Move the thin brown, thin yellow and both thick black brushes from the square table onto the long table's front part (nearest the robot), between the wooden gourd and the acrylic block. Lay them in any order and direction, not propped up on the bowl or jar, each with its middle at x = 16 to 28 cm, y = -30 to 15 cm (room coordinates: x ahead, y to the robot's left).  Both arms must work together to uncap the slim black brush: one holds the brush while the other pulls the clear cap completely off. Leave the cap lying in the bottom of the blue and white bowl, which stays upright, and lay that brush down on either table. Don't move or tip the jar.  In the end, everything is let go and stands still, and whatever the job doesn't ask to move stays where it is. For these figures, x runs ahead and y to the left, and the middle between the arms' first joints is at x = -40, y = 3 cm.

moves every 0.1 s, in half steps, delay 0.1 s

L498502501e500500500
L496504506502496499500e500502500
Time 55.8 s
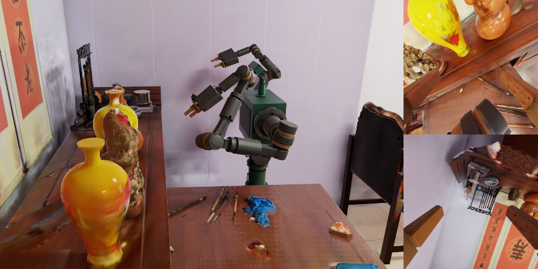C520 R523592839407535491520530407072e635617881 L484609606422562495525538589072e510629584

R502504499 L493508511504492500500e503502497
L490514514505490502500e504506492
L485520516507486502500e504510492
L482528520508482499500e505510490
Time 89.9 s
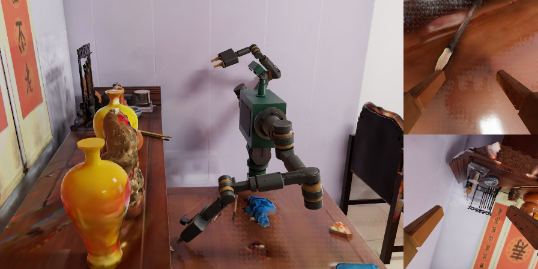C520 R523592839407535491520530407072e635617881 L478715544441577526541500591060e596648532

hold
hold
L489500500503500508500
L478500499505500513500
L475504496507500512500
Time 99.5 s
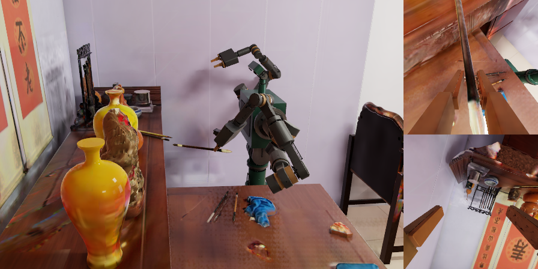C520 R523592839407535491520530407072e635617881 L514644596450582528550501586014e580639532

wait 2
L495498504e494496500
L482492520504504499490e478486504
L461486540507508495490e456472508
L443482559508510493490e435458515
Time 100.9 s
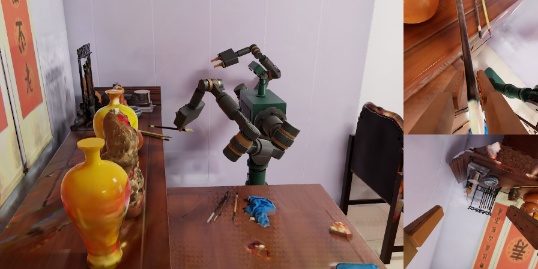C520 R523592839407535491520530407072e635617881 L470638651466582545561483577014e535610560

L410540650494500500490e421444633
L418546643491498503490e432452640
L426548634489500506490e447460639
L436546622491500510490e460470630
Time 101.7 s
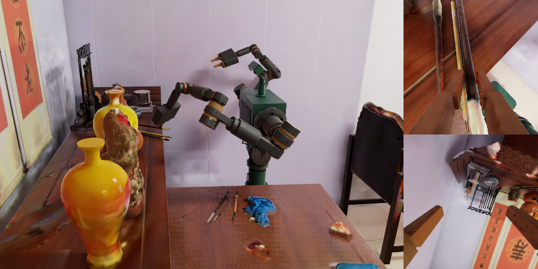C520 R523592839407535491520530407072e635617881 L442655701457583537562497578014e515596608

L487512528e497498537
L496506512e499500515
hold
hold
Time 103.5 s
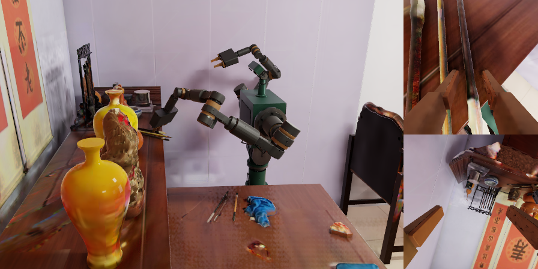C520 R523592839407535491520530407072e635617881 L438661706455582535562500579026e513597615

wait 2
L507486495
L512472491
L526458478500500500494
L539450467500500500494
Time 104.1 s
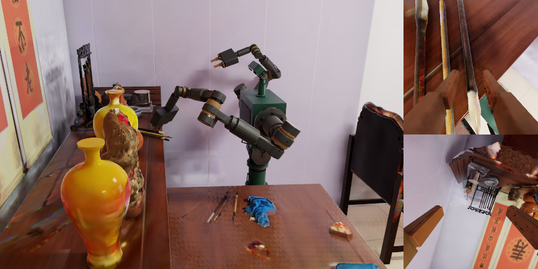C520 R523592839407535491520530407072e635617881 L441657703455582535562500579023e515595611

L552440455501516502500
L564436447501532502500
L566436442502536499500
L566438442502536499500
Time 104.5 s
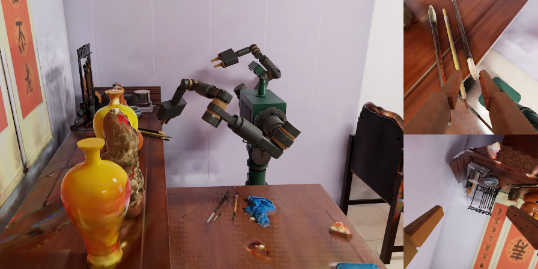C520 R523592839407535491520530407072e635617881 L454645693463582543576500565020e520593596

L568438441503536501500
L568438441503536501500
L568440441502534499500
L568440443502534499500
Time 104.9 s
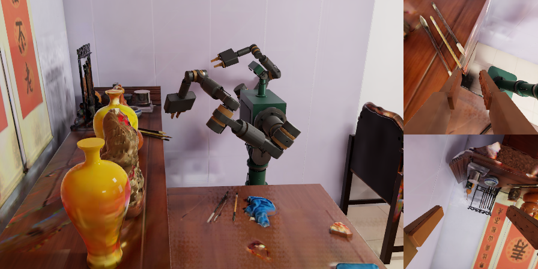C520 R523592839407535491520530407072e635617881 L470632680476582552591500542020e525595581

L557450453502530499500
L544460463501524502500
L522478479501512502500
L504492494
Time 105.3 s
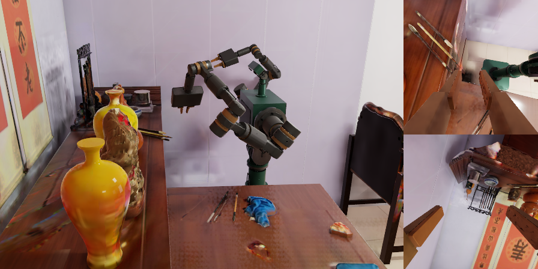C520 R523592839407535491520530407072e635617881 L479624672485582555597501525020e528597575

hold
hold
L498508494e498508494
L495532474500506500500e495530481
L492566450500514500500e492562460
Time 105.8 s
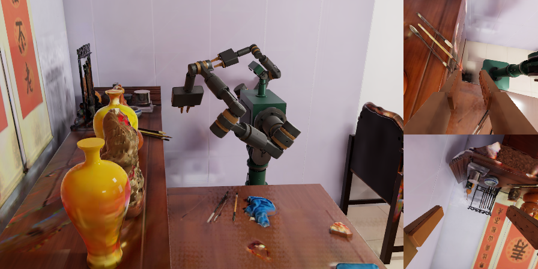C520 R523592839407535491520530407072e635617881 L479627670486582556597501524020e528602571

L492598426499520498500e494594443
L500626408500524500500e504618430
L512648393500524500500e524634421
L527666381500526500500e545642420
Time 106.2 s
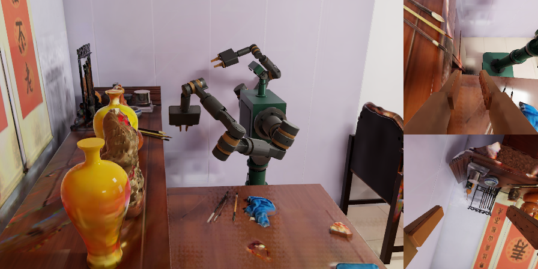C520 R523592839407535491520530407072e635617881 L479651651495582557600503506020e531622559

L546676376498526501500e569642421
L568678373494526500500e591630428
L589670376492526501500e607612437
L603654381491524499500e619588446
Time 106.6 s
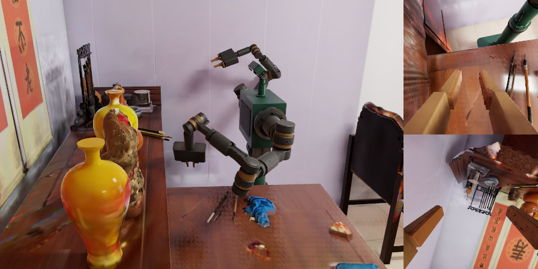C520 R523592839407535491520530407072e635617881 L492687625504585553599505484020e547647544

L611634391490522495500e618564456
L608608405490522495500e607540467
L598582424490520497500e594522476
L577556444492514496500e571510485
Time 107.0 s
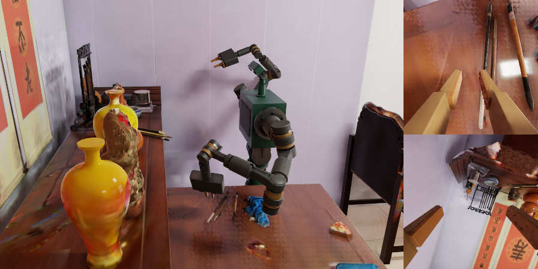C520 R523592839407535491520530407072e635617881 L514711605514588545594502467020e568658536

L548530468495508498500e541504491
L517512487e516502496
L503502497
hold
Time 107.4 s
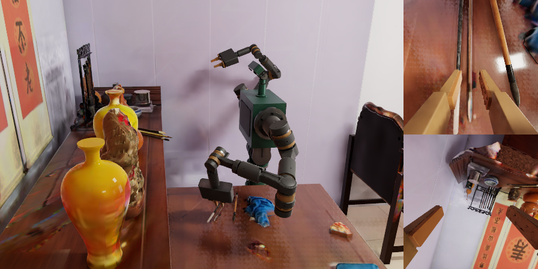C520 R523592839407535491520530407072e635617881 L520714601516589542593500464020e575659535

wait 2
L502512499
L502522499
L504526499
L504526499
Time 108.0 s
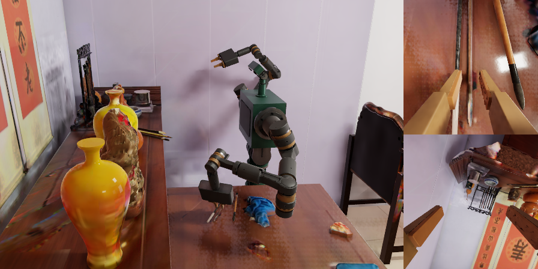C520 R523592839407535491520530407072e635617881 L520718601516589543593501463020e576660535

L504524499
L503520501
L502514499
L502508499
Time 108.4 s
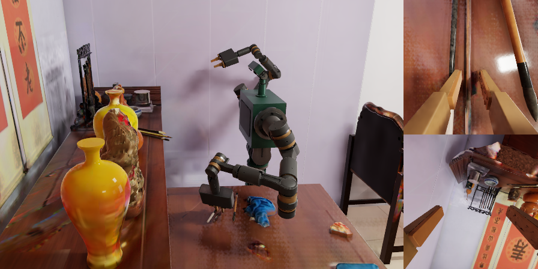C520 R523592839407535491520530407072e635617881 L520722601516589542593501463020e576660535

L500504500499500498481
L500502500500500500481
L500500500500500500489
hold
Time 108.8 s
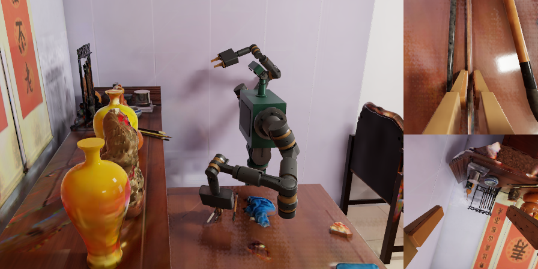C520 R523592839407535491520530407072e635617881 L520722600516589542593501464006e576661535

hold
hold
L499484503
L496468506
L485450516501492502496
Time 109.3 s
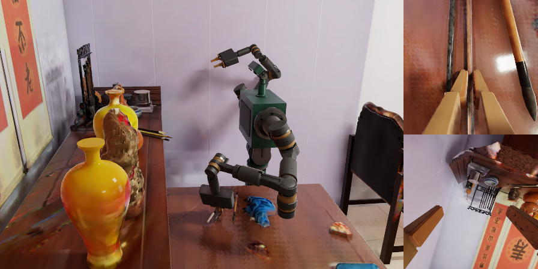C520 R523592839407535491520530407072e635617881 L520720600517589542593500464006e575660535

L478436527501484502496
L470422539501474502496
L460412549501466502496
L457412552501464502496
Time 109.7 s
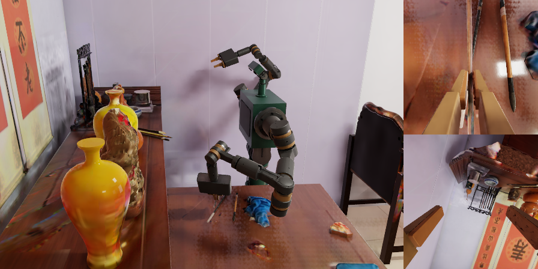C520 R523592839407535491520530407072e635617881 L514704608508589545599500483006e569658536

L456414555501464502496
L455414557499466503496
L455414557499466503496
L453414558501464502496
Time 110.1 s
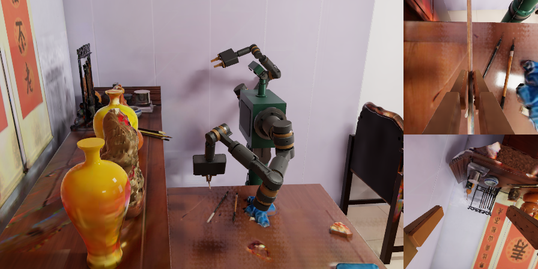C520 R523592839407535491520530407072e635617881 L505686620496589545599499511006e557653539

L454416560501464502496
L454416560499464503496
L454416560499464503496
L454418562499464503496
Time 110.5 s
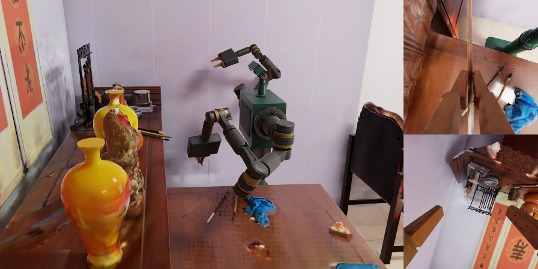C520 R523592839407535491520530407072e635617881 L495669633483589542592499539006e543643546

L454418562501464502496
L461432551501472502496
L468446541499478503496
L485470523498488501496
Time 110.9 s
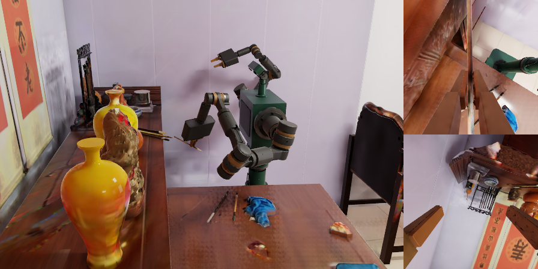C520 R523592839407535491520530407072e635617881 L487655643473589537580500559006e532632554

L496490508
hold
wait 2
L494500507e495500504
L479496523503498497496e482494520
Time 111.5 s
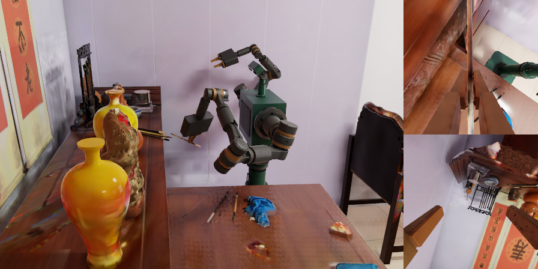C520 R523592839407535491520530407072e635617881 L486653644473589536580500560006e528628559

L458492548504494494496e465484543
L439490572505490492496e448476566
L426492593505488492496e439470589
L417496610503486490496e438466608
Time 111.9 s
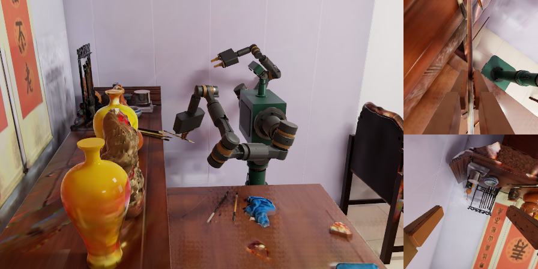C520 R523592839407535491520530407072e635617881 L473652658475589538575493566006e520624571

L414502619499484492496e438466627
L415508627498482494496e447468639
L420514630497482499496e460470645
L427516627494482502496e471474647
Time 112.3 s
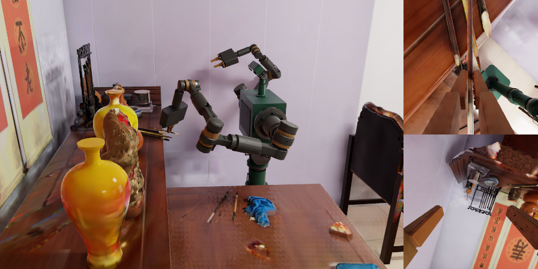C520 R523592839407535491520530407072e635617881 L454653684474590534565491575006e509618598

L437518619493480505496e484480647
L446516609494482507496e495486638
L458512594495486508496e504490622
L471508577495488508496e509494599
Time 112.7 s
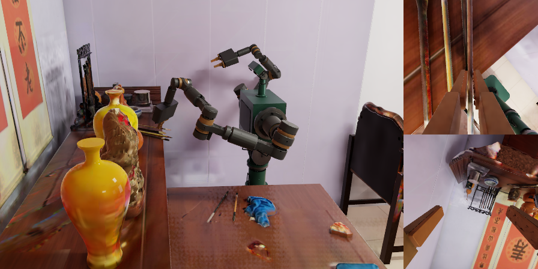C520 R523592839407535491520530407072e635617881 L442656707466590526554496584006e507614624

L480504556496490508496e511496575
L489502534498494505496e508498544
L496502512e504500516
hold
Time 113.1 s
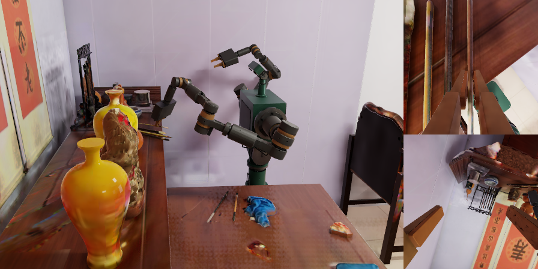C520 R523592839407535491520530407072e635617881 L439657715461589523550500586006e508614636

hold
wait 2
L500510500
L500522500
L502524499
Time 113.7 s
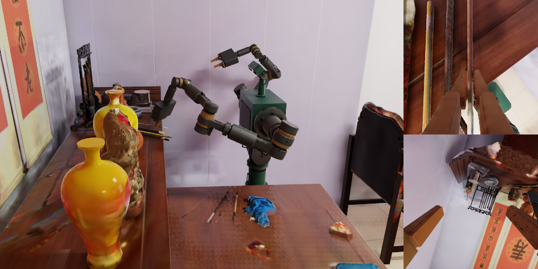C520 R523592839407535491520530407072e635617881 L439659715461589523550500586006e508614636

L500520500
L500514500
L500510500
L499504498500500500514
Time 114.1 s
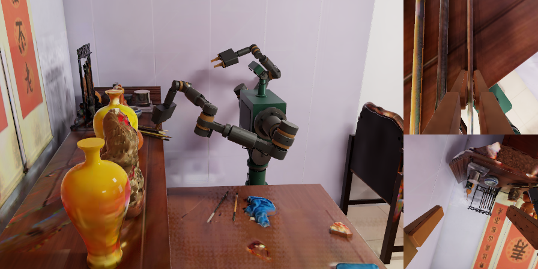C520 R523592839407535491520530407072e635617881 L439662715461589523550500586006e507616635

L500502500500500500512
L500500500500500500509
hold
hold
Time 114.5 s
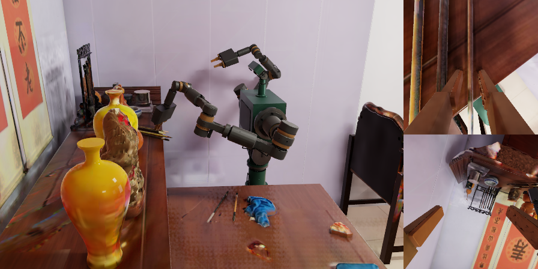C520 R523592839407535491520530407072e635617881 L439662714461589523550500586017e507615634

hold
L507486495
L514472493
L527458480500500500513
L538452469500500500513
L550442456501516502506
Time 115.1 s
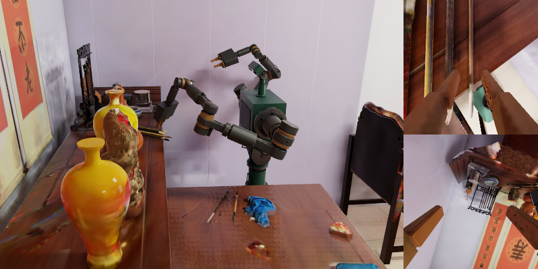C520 R523592839407535491520530407072e635617881 L444655710461589522550500586030e508612627

L562438447501532502500
L565438440502536499500
L565438440502536499500
L565440440500536500500
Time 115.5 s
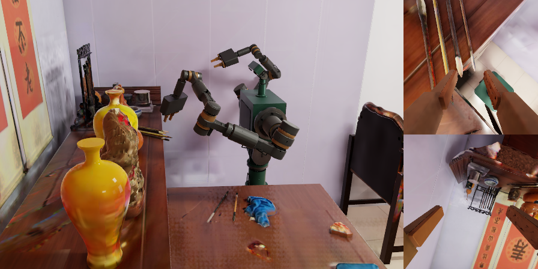C520 R523592839407535491520530407072e635617881 L459642699468589532571500571030e509608611

L568440441501536502500
L555450452503528501500
L543460461502522499500
L522480479500512500500
